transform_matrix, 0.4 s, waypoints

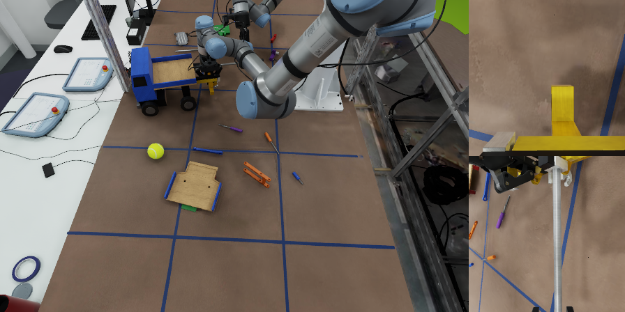R 363 -127 163, -16 66 -74, 16 -72 -68, 30. L 543 13 77, 0 -2 -100, 97 23 0, 20. Camera 379 1118 998, 2 -57 -82, -100 -3 0
right matrix: 0.974 0.158 -0.162 0.363 0.226 -0.719 0.657 -0.127 -0.012 -0.677 -0.736 0.163; gripper: 0.030
left matrix: -0.229 0.973 0.002 0.543 0.973 0.229 -0.016 0.013 -0.016 -0.002 -1.000 0.077; gripper: 0.020

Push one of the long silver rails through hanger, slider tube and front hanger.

right matrix: 0.972 0.199 0.128 0.243 0.099 -0.834 0.543 -0.143 0.215 -0.515 -0.830 0.136
left matrix: -0.230 0.973 0.003 0.543 0.973 0.230 -0.016 0.013 -0.016 -0.001 -1.000 0.077; gripper: 0.000
